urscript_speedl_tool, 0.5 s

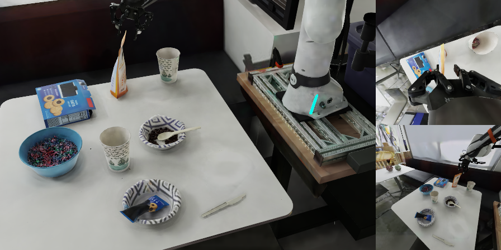R -199 628 1230, -25 97 0, 97 25 -1, 51. Camera 852, 1 64 77, 100 -1 0

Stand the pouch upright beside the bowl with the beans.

speedl(in_tool([0.000, 0.001, 0.021, 0.01, 0.00, -0.01]), a=5)
rq_move(109)
